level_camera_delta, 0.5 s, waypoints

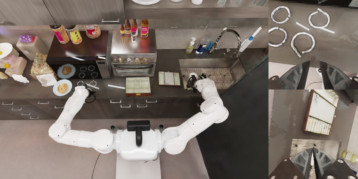R 476 1119 653, -13 81 58, -18 -59 79, 0. L -422 1199 584, -4 91 41, 99 -1 12, 19. Camera 1253, -1 88 47, 100 1 0

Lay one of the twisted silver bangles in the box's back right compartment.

R500500500500500500500 L492504503499499500501
